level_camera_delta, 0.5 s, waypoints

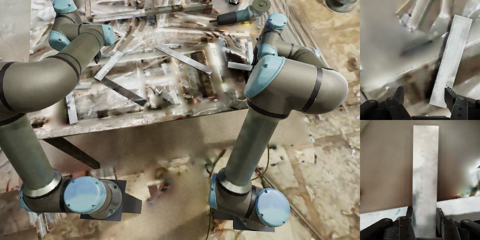R 387 999 709, 0 100 0, -20 0 -98, 36. L -428 934 706, -2 100 -2, 96 1 -27, 64. Camera 1017, 1 92 39, 100 -1 0

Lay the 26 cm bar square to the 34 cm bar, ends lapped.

R442451479500476500464 L368493455503438499499
